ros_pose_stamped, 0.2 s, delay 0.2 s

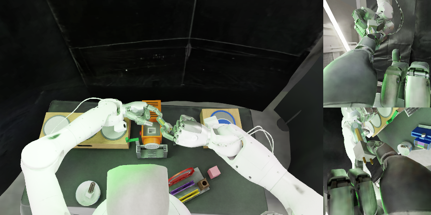R 393 -71 425, 57 62 -53, 12 -71 -70, 20, tips -45 -81 196, -44 -109 196, -26 -78 97, -6 -80 91, 13 -87 80. L 446 -20 360, -69 -71 14, 63 -68 -38, 34, tips -47 75 196, -46 117 196, -25 78 97, -4 81 92, 15 85 82. Camera 48 -43 1220, 48 0 -88, 4 -100 2
right_pose: {position: {x: 0.3931, y: -0.0706, z: 0.4247}, orientation: {x: -0.873, y: 0.063, z: -0.302, w: 0.378}}
right_gripper: {position: 0.0196}
right_thumb: {thumb_x: -0.0454, thumb_y: -0.0806, thumb_z: 0.1962}
right_index: {index_x: -0.0441, index_y: -0.1089, index_z: 0.1962}
right_middle: {middle_x: -0.0256, middle_y: -0.0775, middle_z: 0.0966}
right_ring: {ring_x: -0.0056, ring_y: -0.0804, ring_z: 0.0905}
right_little: {little_x: 0.0129, little_y: -0.0865, little_z: 0.0804}
left_pose: {position: {x: 0.4456, y: -0.0199, z: 0.3597}, orientation: {x: 0.542, y: 0.368, z: -0.739, w: 0.155}}
left_gripper: {position: 0.0339}
left_thumb: {thumb_x: -0.0468, thumb_y: 0.0753, thumb_z: 0.1955}
left_index: {index_x: -0.0458, index_y: 0.1174, index_z: 0.1958}
left_middle: {middle_x: -0.0247, middle_y: 0.0784, middle_z: 0.0973}
left_ring: {ring_x: -0.0038, ring_y: 0.0806, ring_z: 0.0925}
left_little: {little_x: 0.0148, little_y: 0.0855, little_z: 0.0818}

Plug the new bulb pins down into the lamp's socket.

right_pose: {position: {x: 0.3929, y: -0.0705, z: 0.4247}, orientation: {x: -0.872, y: 0.062, z: -0.302, w: 0.379}}
right_gripper: {position: 0.0000}
right_thumb: {thumb_x: -0.0455, thumb_y: -0.0801, thumb_z: 0.1964}
right_index: {index_x: -0.0440, index_y: -0.1085, index_z: 0.1960}
left_pose: {position: {x: 0.4599, y: -0.0322, z: 0.3876}, orientation: {x: 0.474, y: 0.302, z: -0.810, w: 0.167}}
left_gripper: {position: 0.0363}
left_thumb: {thumb_x: -0.0467, thumb_y: 0.0755, thumb_z: 0.1955}
left_index: {index_x: -0.0457, index_y: 0.1170, index_z: 0.1957}
